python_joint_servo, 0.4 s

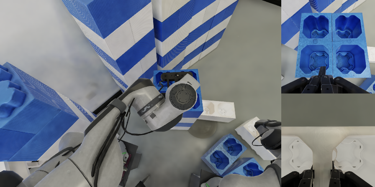R joints -33 97 -5 -65 25 169 -18, 469 -707 175, 11 -8 -99, -65 -76 0, 28. L joints 6 -36 -51 -150 -11 139 -52, 361 31 820, 41 11 -91, 26 -96 1, 0. Camera 69 -1 1468, 36 28 -89, 32 -93 -16
right.servo_j([-0.581, 1.699, -0.092, -1.135, 0.443, 2.953, -0.311])
right.gripper.move(0.028)
left.servo_j([0.100, -0.633, -0.898, -2.625, -0.187, 2.428, -0.907])
left.gripper.move(0.000)

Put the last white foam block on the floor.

right.servo_j([-0.578, 1.704, -0.093, -1.134, 0.443, 2.957, -0.310])
right.gripper.move(0.007)
left.gripper.move(0.040)
